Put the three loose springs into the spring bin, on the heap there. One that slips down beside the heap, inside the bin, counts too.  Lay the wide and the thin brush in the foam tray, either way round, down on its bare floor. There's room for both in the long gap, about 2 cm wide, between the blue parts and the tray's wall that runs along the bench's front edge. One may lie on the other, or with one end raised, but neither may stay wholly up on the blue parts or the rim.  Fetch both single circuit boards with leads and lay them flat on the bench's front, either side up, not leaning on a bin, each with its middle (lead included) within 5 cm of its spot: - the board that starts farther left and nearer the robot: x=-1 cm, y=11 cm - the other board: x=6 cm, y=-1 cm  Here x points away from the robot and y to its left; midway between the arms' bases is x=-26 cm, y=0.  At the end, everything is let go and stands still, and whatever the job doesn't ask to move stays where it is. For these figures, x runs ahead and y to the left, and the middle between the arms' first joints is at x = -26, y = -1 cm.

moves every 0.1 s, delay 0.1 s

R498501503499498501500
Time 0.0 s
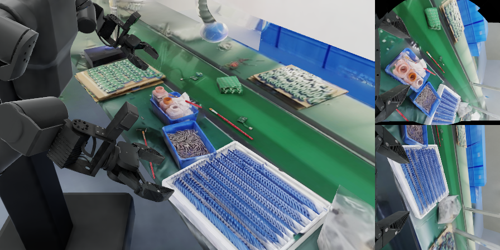C535 R493634378579558519524499403108e369622383 L469636542578558476471498404108e339598534

R496502506499495503500
R492504513497490506500
R490505517495486508500
R486506524494482510460
R484508527493479512460
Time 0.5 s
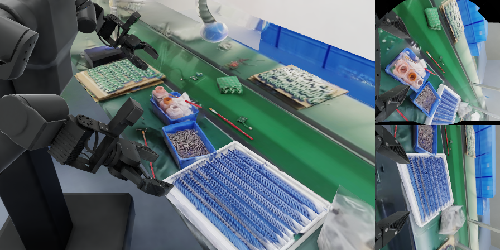C535 R488636385567568530542498409104e372617371 L469636542578558476471498404108e339598534

R483508529493478512460
R484507528493478512460
R483508528493477512460e538469454
R484508527492477512462e544467459
R484508524492478512475
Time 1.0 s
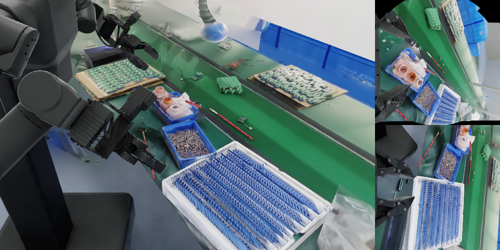C535 R479641401535584542575502433034e388604350 L469636542578558476471498404108e339598534

R485507526493478512488
R485507526493478512500
R485507526492478512500
R487508527492478510500
R489509529492478508500
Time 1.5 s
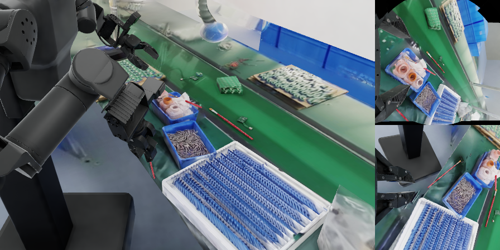C535 R469646415498592539593516466023e415592342 L469636542578558476471498404108e339598534

R491514536493480504500
R494518541493482500500
R493523548494483497500
R494527551494484494500
R493528553494485493500e559487548
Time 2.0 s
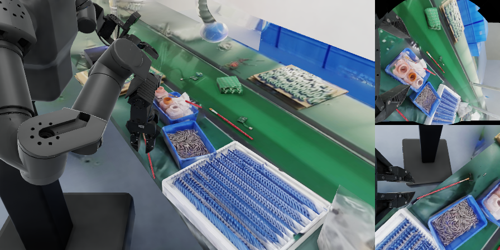C535 R465658437488596526599514495023e440590356 L469636542578558476471498404108e339598534

R497527553493486492500e556490557
R500528554493485491500e546499564
R496530552494484493500
R496528539495487494500
R496526531495489495500
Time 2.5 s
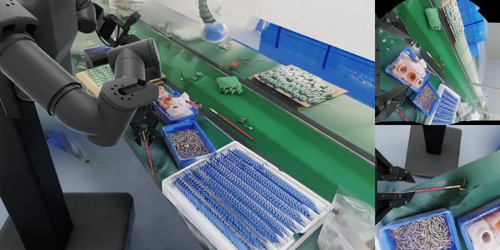C535 R463672462496599514598502518023e460589380 L469636542578558476471498404108e339598534

R498519518496493497500
R499513510498495499500e509490518
R501506503e507490507
R504501499
hold
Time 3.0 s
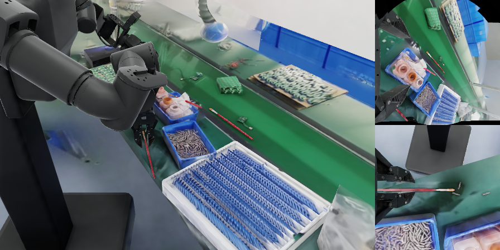C535 R462678467497599510597500525023e464588391 L469636542578558476471498404108e339598534

hold
hold
R500502500
R500505500
R500507500
R500507500
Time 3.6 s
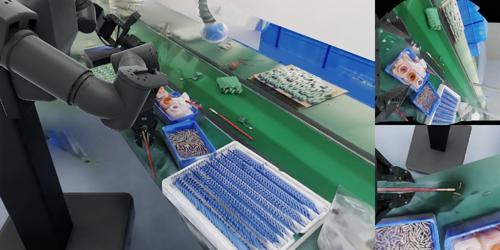C535 R462679467497599510597500525023e464587391 L469636542578558476471498404108e339598534

R500507501e504493504
R500507501e505491505
R503505499
R502506499
R500506500
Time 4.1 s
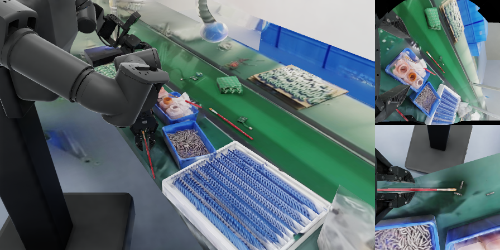C535 R462682467497599510597500525023e465586392 L469636542578558476471498404108e339598534

R500505500
R500504501e504493505
R500504501e505491506
R503503500
R501504500
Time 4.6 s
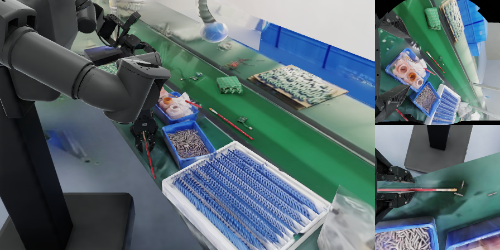C535 R463684467497599510597500525023e466584393 L469636542578558476471498404108e339598534

R500504500
R500504500
R500504500
R500500500
hold
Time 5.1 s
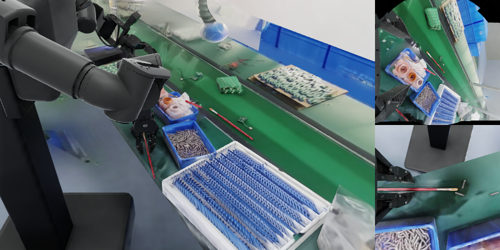C535 R463685467497599510597500525023e466584393 L469636542578558476471498404108e339598534

R500499500
hold
R499499500500500500477
R498499500500500500477
R499499500500500500485
R499500500500500500495
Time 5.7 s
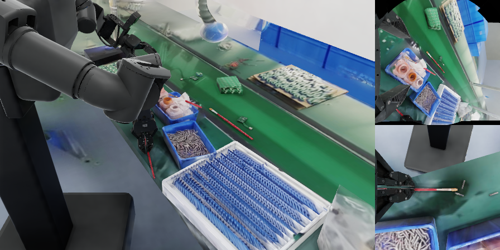C535 R462685467497599510597500525006e466584393 L469636542578558476471498404108e339598534

R500496499500500500495e504492502
R500492499500500500495e505489502
R502481500
R500473501
R502467502
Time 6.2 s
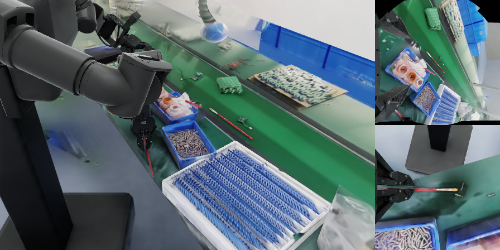C535 R461679466497599510597501525006e468579393 L469636542578558476471498404108e339598534

R503465502
R503473502e507477502
R503481502e507476503
R505491499
R503497500
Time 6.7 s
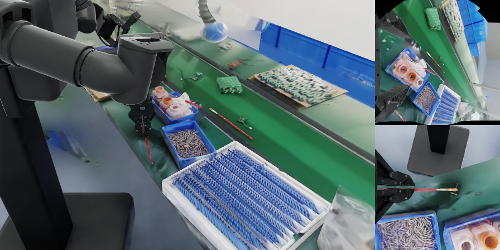C535 R463667467497599510597500525006e470572392 L469636542578558476471498404108e339598534

hold
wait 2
R503499495500499500495
R507499489499498500495
R517498474498496499495
R523498463499495499495e498466470
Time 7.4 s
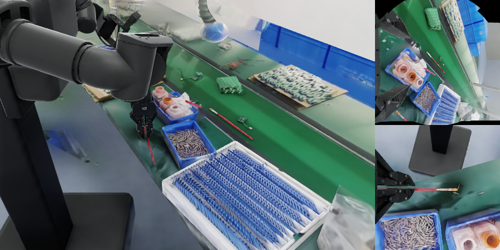C535 R465667463496599510596501529006e469566387 L469636542578558476471498404108e339598534

R532497449498494498495
R536496442497492498495
R537496439497492498495
R536496439497493498495e479476458
R536496439497493498495e476483460
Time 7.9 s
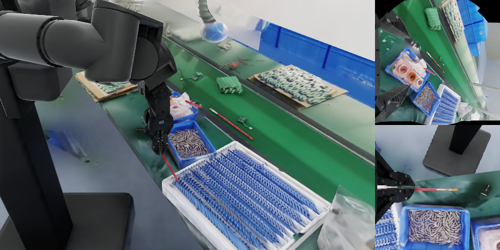C535 R481665437497600507590500544006e463550370 L469636542578558476471498404108e339598534

R536497440497494499495
R536497440497494499495
R537496440498493498495
R536497441498493498495e479501475
R536499442498494498495e483507480
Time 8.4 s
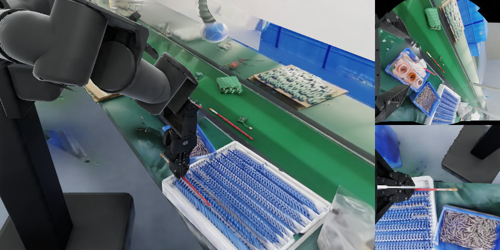C535 R497664408498600502582500557006e454545356 L469636542578558476471498404108e339598534

R528503454499495499495
R522506463498496499495
R513508477
R506508487499499500495
R502506496
